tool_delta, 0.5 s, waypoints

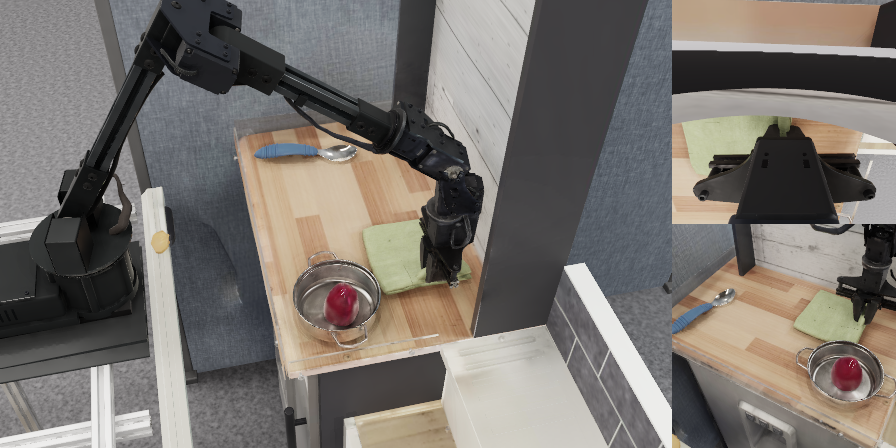R 111 676 588, -2 100 -1, 25 -1 -97, 9. Camera 702, 0 72 70, 100 0 0

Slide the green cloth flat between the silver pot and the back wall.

R500500492500499500529
